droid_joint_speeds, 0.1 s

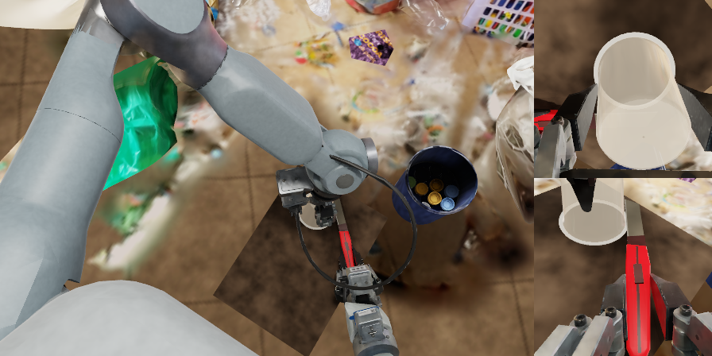R joints -71 43 -22 106 20 -7 12, 343 -57 163, 65 51 -56, 69 -71 15, 21. L joints -25 -72 99 -94 52 -41 35, 383 44 187, 0 0 -100, 73 68 1, 65. Camera 122 0 1187, 24 16 -96, 54 -84 0

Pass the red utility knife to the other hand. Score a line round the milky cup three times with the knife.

[0.00, 0.00, 0.00, 0.00, 0.00, 0.00, 0.00, 1.00, -0.33, -0.28, 0.47, -0.04, 1.04, 0.00, -1.05, 0.39]
